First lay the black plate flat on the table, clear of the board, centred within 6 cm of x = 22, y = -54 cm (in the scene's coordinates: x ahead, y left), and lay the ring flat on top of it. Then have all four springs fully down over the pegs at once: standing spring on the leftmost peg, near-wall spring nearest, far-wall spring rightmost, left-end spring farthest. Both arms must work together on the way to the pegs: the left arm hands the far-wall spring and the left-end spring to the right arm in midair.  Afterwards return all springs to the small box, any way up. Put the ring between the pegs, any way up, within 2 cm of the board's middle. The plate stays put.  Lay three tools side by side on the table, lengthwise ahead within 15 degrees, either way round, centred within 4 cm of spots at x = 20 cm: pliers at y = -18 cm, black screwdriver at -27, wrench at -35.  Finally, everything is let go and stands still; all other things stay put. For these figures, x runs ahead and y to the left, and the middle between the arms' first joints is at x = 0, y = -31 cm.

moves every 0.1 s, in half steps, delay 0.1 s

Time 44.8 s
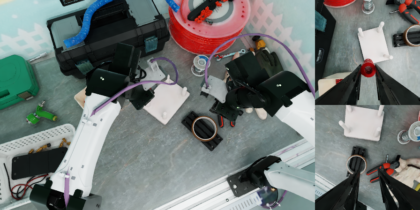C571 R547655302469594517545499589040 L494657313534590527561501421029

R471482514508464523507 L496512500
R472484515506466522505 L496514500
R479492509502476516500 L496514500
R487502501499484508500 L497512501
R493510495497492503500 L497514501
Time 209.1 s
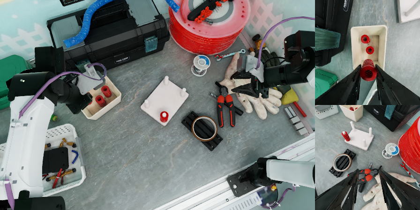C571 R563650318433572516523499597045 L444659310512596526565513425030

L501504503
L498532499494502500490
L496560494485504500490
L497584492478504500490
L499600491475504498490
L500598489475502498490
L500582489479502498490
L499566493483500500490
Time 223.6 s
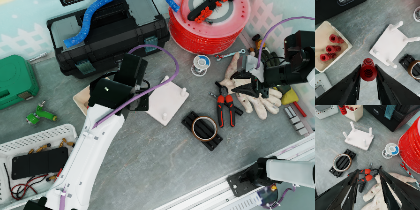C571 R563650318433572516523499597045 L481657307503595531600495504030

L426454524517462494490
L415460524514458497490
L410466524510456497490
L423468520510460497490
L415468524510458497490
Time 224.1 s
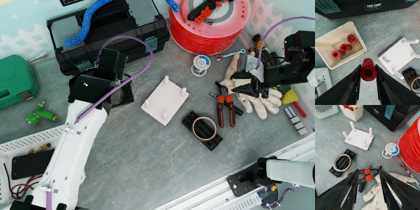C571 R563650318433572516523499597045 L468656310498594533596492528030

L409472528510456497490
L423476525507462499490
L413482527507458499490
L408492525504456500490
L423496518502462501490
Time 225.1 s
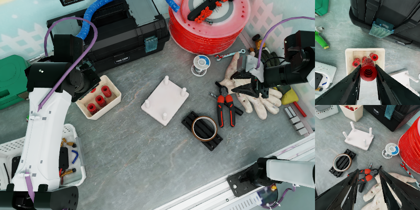C571 R563650318433572516523499597045 L442654318489593534573485567030

L468526498492486503490
L477526497492492503490
L479514498494494504490
L478508500496494505490
L480506501498494506490
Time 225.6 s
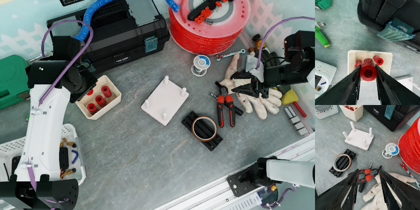C571 R563650318433572516523499597045 L440660318488595528570488571030

L480506502498496506490
L486500503500498504490
L490496504501500503490
L491490505
L491488505
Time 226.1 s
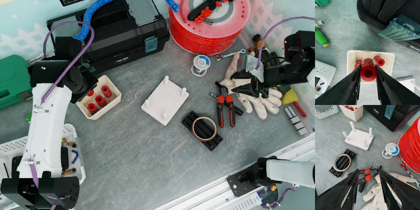C571 R563650318433572516523499597045 L440661318488596527570489571030

L491490505
L490492503
L490494503
L490494503
L490492503
L490492503
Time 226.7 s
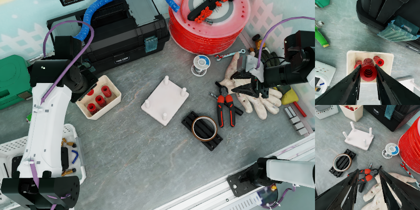C571 R563650318433572516523499597045 L440661318488595527570489571030

L490492503
L491492501
L491492501
L491492501
L491492501
L491492501
R491512485498512488500 L487522499496500500490
R481524473496524479500 L484552498487498499490
R483524472496524477500 L484554498487498499490
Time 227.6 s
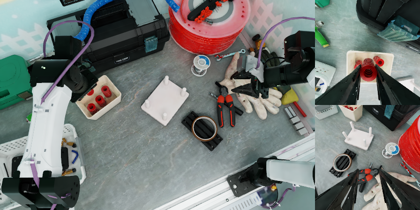C571 R562652317435575517526501597045 L440662318488596527569489571030

R481522473497532475492 L483574495483498500490
R488524482495542474492 L486578492481498499490
R485540474491550470489 L490570494483500500490
R478538469491552470494 L491570494485500500490
R480534475493556469490 L493552495487500499490
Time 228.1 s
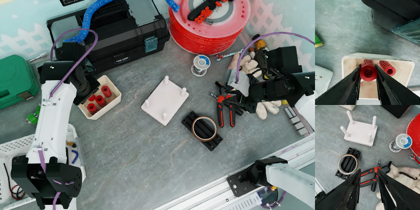C571 R555656307450584521539500592033 L438676318488598515569497573030

R485534479493560469494 L493530497494500500490
R493542475491558468491 L492514499
R500544474489556468494 L494508500498500499490
R508542480492550471500 L492510499
R505536498503542482500 L494504498
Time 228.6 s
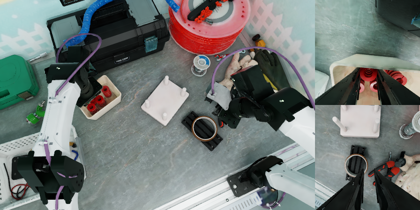C571 R549663298471593523559499581022 L438680317488598512569499573030

R504538510512536492500 L496500498
R504532517514528497500
R500524522512520498500 L497500497498500499514
R498512525510512497500 L498500495498500499510
R497512523508508497500 L498500495498500499508
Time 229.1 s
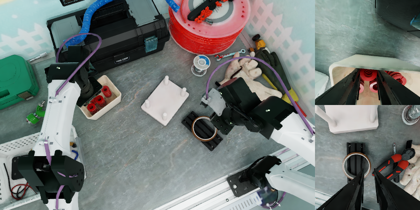C571 R550668297478594525568496573022 L438680318488598513569499573041

R500520517503506493500 L498500495
R500518515502506494500 L498500495
R498508510503502497500 L498500495
R496496509504500502500 L498500495
R494492509506500502500 L498500495
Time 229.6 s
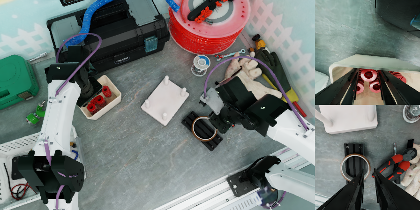C571 R549671297480595524569497572022 L438680318488598513569499573040

R496492509506500502500 L498500495
R494492509506500502500 L498500495
R496492509506500502500 L498500495
R496492509506500500500 L498500495
R496492509506500500500 L498500495
R496492509506500500500 L498500495
R496492509506500500500 L498500495
R498492510506500500500 L498500495
R498492510506500500500 L498500495
R498492510506500500500 L498500495
R496492509506500500500 L498500495
R496492509506500500500 L498500495
R496492509506500500500 L498500495
R501520513492502493500 L497482492
R507548516479502483500 L496462490496500500500
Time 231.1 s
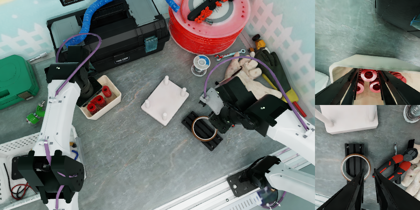C571 R549671297480595523569497572022 L438680318488598512568499573040

R508560512476502479500 L498432495506500502500
R507552509479500483500 L503410503517502505500
R506528507489498489500 L504422500519502506500
R503512510496498494500 L509404484521502506500
R502508512498498495500 L509382482529502508500
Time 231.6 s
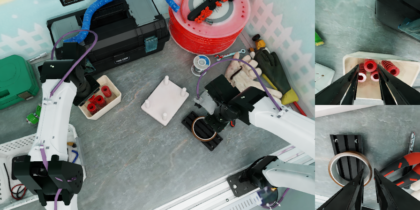C571 R551682296491599507569501572022 L438672316488598515568497573040

R502504512 L512378477531500508500
R500504511499500497500 L515390463526500506500
R502506512499500497500 L521406453519500506500
R502508512498500495500 L522424440513500505500
R501504509 L508438432511510505500
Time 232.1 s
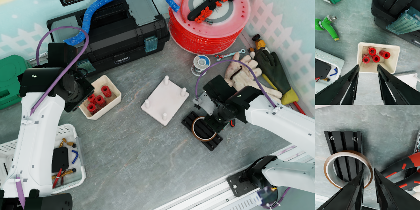C571 R551684295493600504569502572022 L440655306487596524569491572040

R499498508 L496442429514520503500
R498494510 L483448435519534508500
R498494510 L479452446524546510500
R499494508 L471462456526552511500
R498494510 L470468462526558511500
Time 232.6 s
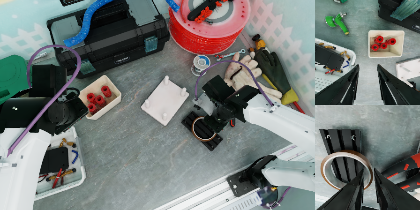C571 R552684295494600503569502572022 L438648290489595530580490560040

R498494510 L473472465529560509500
R498494510 L475472466529564509500
R498494510 L476472464528564511500
R498494510 L475468466529566514500
R499494508 L476472464529566514500
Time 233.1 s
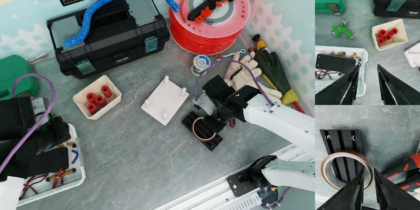C571 R551684295493600504569502572022 L430646279496590542594489532040

R501496507 L476474462528566516500
R503500503 L482480458523564512500
R504502502 L491484459520560510500
R504502502 L499488465515554506500
R504502502 L505492467513550505500
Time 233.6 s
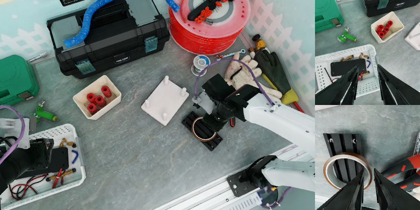C571 R551683296493600505569502572022 L423643269504586551600493503040

R504502502 L508494471511544505500
R504502500 L509494473512540503500
L509494478512534503500
L509494482511530500500
L512494487509526499500
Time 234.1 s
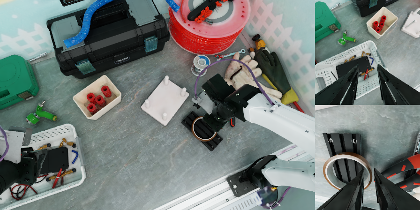C571 R551683296493600505569502572022 L420642264511584553599496486040

L510494497508518501500
L507494505507512503500
L503494510507508505500
L503494510506506502500
L503494510506506502500
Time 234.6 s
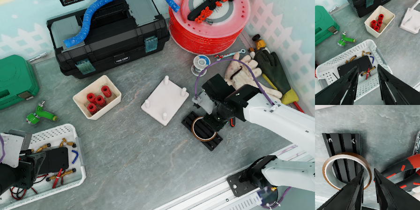C571 R551683296494600505569501572022 L420642263512584553598498481040

L503494510506506502500
L503494510506506502500
L503492510506506502500
L503494510506504502500
L503494510506504502500
L503494510506504502500
L503494510506504502500
L503492510506504502500
L503494510506504502500
L501494509506504502500
L501494507504504502500
L501494507
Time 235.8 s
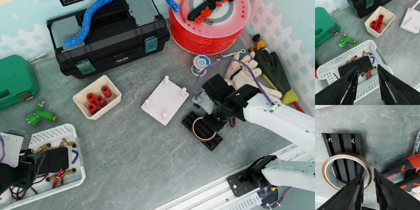C571 R551684296494600505569501572022 L420642263512583554598499481040

L504496506
L504496506
L504496506
L504496506
L502496505
L502496505
L502496505
L502496505
L502496505
R500500500499500502477 L502496505
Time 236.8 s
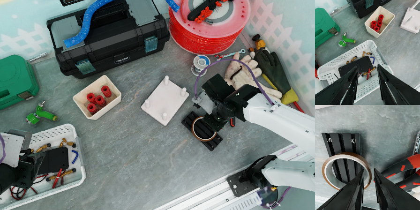C571 R551684296494600505569501572022 L420642263512583554598499480040

R500500500499500502477 L502496505
R500500500500500500489 L502496505
R502500501500500500492 L503496503
R502500501500502500492 L503496503
R502500501500502500492 L503496503
L503496503
L503496503
R502486501 L503496503
R502472501 L503496503
R491438505 L501496503
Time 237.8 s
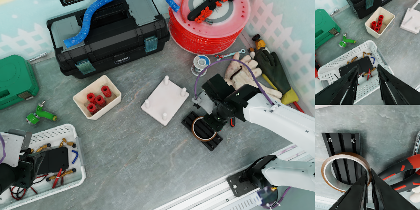C571 R551683296494600504569501573008 L420642264512583554598499480040

R483408510503500503492
R472380517505500504492
R474370511502500501492
R485406500500500500492
R499448491
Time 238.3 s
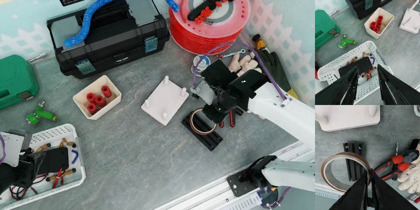C571 R546665301492599507568500574008 L420641264512583555598499479040

R511488485494504498492
R510496487496504498492
R503494493
R500494494
R500494496
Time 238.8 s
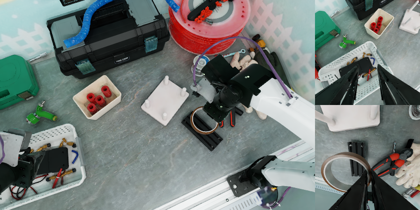C571 R547664299494600505568501574008 L420641264512583555598499479040

R501494498
R501494498
R501494498
R500494496
R499494497
R499494497
R501494498
R501494498
R490492504503520499492
R476490512504536500492
R465490518504548500492
R456488523504556500492
R460488525504560500492
R462488524504562500492
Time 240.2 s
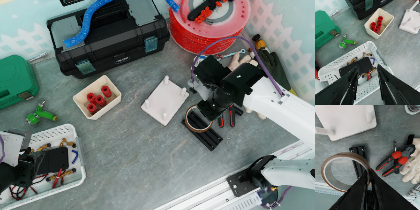C571 R542664300497600506582500557008 L420641264512583555598499479040

R463488522504564500492
R463488522504564500492
R461488521505564498492
R464488520505564498492
R464488520505564498492
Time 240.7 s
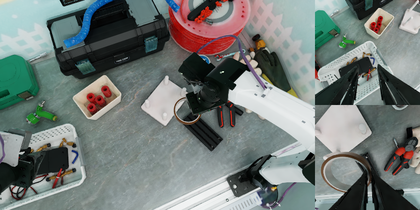C571 R535663303500600507596498526008 L420641264512583555598499479040

R466490519505564498492
R469490518505564498492
R469490518505564498492
R467488517505564498492
R466488519505564498492
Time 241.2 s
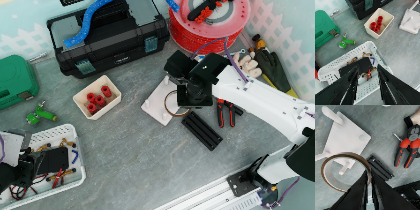C571 R528662306504600508600497492008 L420641264512583555598499479040

R467490517506562496492
R470492516506562496492
R473496513506562496492
R478498512506562496492
R478522512505554498492
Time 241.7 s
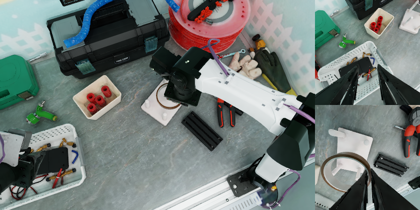C571 R521662309507599508591497459008 L420641264512583555598499479040

R475544514505544498492
R483568510505530498492
R485582511506518500492
R493566508506512500492
R494562509506508500492
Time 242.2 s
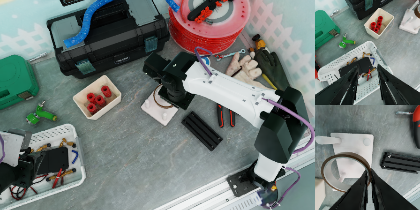C571 R519673309510599505583495444008 L420641264512583555598499479040

R491556511508504501492
R494558509506504500492
R498550506
R498544506
R498536506
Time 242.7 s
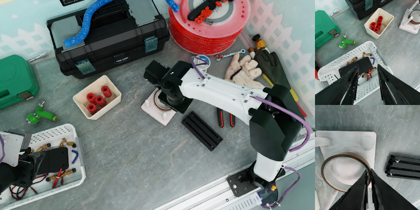C571 R519681310509599507582497443008 L420641264512583555598499479040

R500534504
R501534503
R502532501
R500518500500500500492
R497506497499500502492
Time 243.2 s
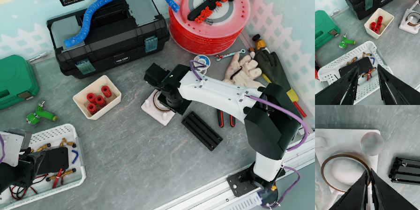C571 R518684310508599507582498442008 L420641264512583555598499479040

R500506496497500501516
R500506496497500501516
R500506496497500501515
R495506496
R495506496
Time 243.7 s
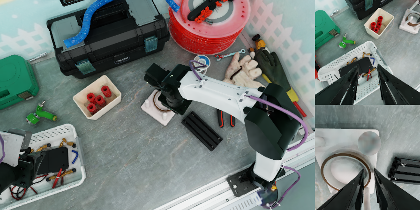C571 R518684310509599507582497442022 L420641264512583555598499479040

R495506496
R496506498
R496506498
R494506498
R494506498
R495506496
R494506498
R494506498
R496506498
R494506498
R494506498
R494506498
R494506498
R494506498
R493488495
R494468493498500504500
R494426493
R494384493
R510352502504498502500
R533340505507496499500
R571384505510486491514
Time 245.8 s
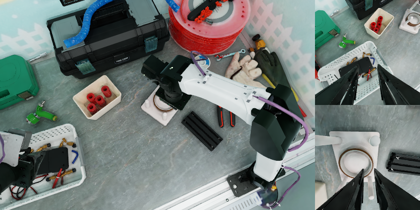C571 R516669311505600507582500443023 L420641264512583555598499479040

R599434506513474484514
R601474511515474480509
R607496513516470476512
R598496520519466480512
R588492523520466482508
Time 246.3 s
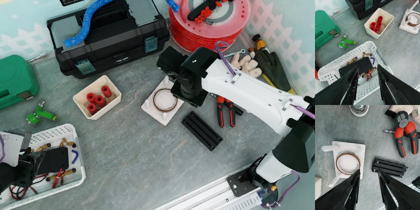C571 R532664311513598513589494455047 L420641264512583555598499479040

R590484528523464486512
R591484531526462485511
R584490528523464486507
R586490528522464483512
R587490531522462483512
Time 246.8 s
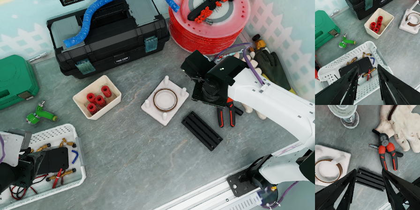C571 R548664312517596523595490471062 L420641264512583555598499479040

R579492528522464483508
R586496528522464483511
R579498530524464484510
R564500528521468485507
R539512527520478489500
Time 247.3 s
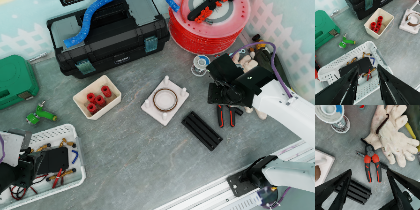C571 R564666313519593532598484488078 L420641264512583555598499479040

R515520528519484495500
R505530524518492499500
R506520522515496500500
R505510524512498498500
R506506522508500497500
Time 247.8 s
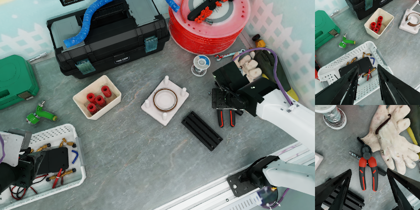C571 R565671315518591537598483495079 L420641264512583555598499479040

R508512516504500495500
R509518510500502494500
R511518509500502494500
R504508506501502498500
R498498504501500503500
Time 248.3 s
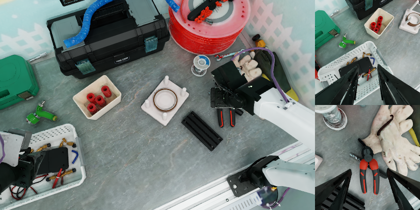C571 R565673315518591536598482495079 L420641264512583555598499479040

R498496504
R498496504
R500496504
R500496504
R502496505
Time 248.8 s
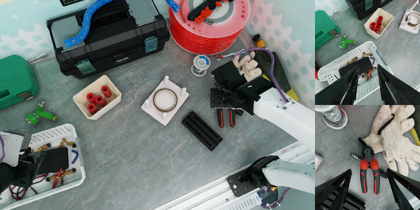C571 R565673315517592536598483496079 L420641264512583555598499479040

R502496505
R502496505
R502494505
R502496505
R502496505
R502496505
R502496505
R502494505
R507522503491500494500
R513548499481498488500
R514560497476498486500
R511560494476498486500
R503534497486498492500
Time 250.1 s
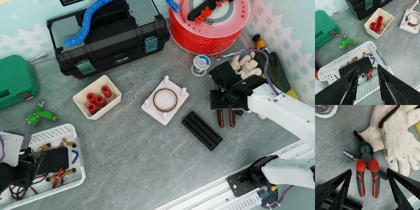C571 R568681314524594525597476498079 L420641264512583555598499479040

R499514502493498495500
R498506506
R498506506
R498508504497498497500
R498508504
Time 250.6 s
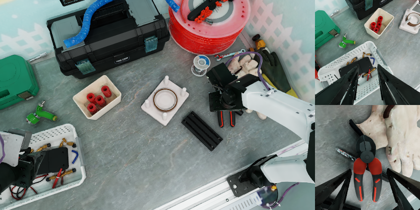C571 R568684313525594522597474499079 L420641264512583555598499479040

R498510504497500497500
R498508504497500497500
R497504503
R497500503500500500500
R497500503500500500460
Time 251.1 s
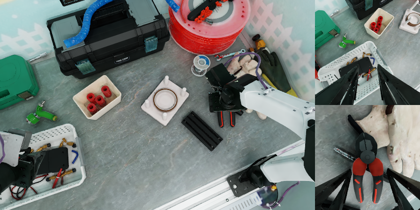C571 R568685313526594520596473500079 L420641264512583555598499479040

R497500503500500500460
R497500503500500500460
R497498503501500498460
R497498503501500498460
R497498503501500498460
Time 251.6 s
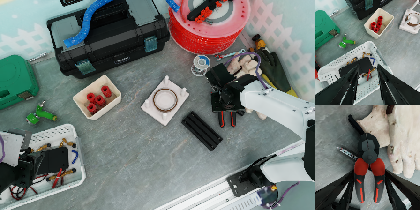C571 R568685313526594520596474500061 L420641264512583555598499479040

hold
R498498504
R495484502503498499490
R492468503
R490438494
R486410486
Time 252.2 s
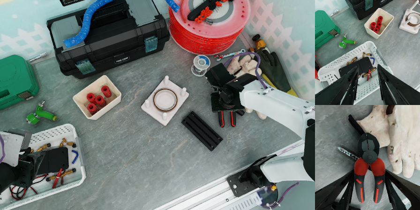C571 R567684313526594520596473501061 L420641264512583555598499479040

R487384473506502502490
R492370462506504502490
R501408466
R509454471497504497490
R515488478493504495490
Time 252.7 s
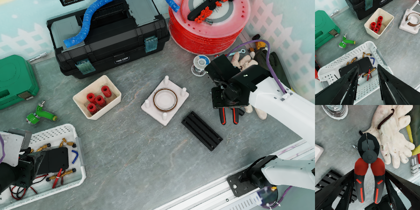C571 R564667310524594523597475501061 L420641264512583555598499479040

R512496486495502496490
R507496492
R503496493
R502496494
R504496495
R504494495
R504496495
R504496495
R504496495
R504496495
R502496494
R504496495
R504496495
R489494469498500499490
R471492443495498502490
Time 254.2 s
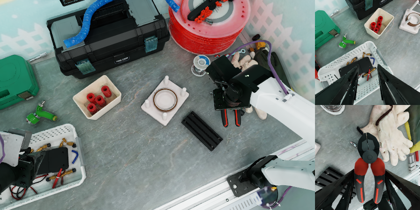C571 R565667309525594521597474501061 L420641264512583555598499479040

R460490419494496504490
R468490424494498504490
R474488420493502506490
R476492417493502506490
R469496407491500505490
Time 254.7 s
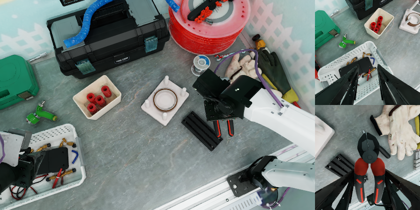C571 R555665298521596521597477507061 L420641264512583555598499479040

R457496405490498504490
R455496408490500503490
R455496415490504503490
R470496440493506501490
R462492450492506503490
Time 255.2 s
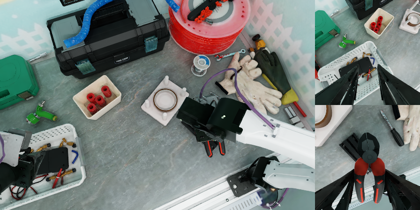C571 R544665282517597518597480517061 L420641264512583555598499479040

R452488453494504504490
R436486446493502506490
R450488454494500504490
R447492461495502507490
R444492468494502509490
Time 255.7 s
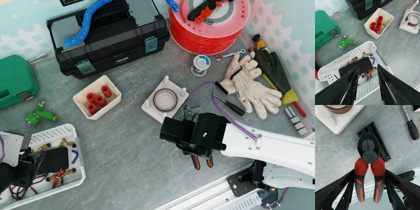C571 R533665274513598516597484519061 L420641264512583555598499479040

R426492465495500511490
R431492468495500511490
R427494468495500511490
R424494469496500509490
R413494465495498511490
